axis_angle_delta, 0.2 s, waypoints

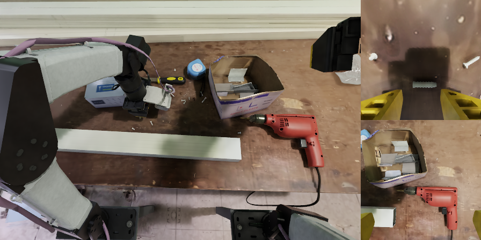R 279 -273 321, 51 0 -86, 1 -100 1, 94. L 344 136 29, 3 -6 -100, -99 11 -4, 36. Camera 62 -3 552, 41 3 -91, 2 -100 -3

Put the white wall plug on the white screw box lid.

left position: -0.1 0.0 -0.7; rotation: 0.03 1.00 0.00 1.5; gripper: 3.5
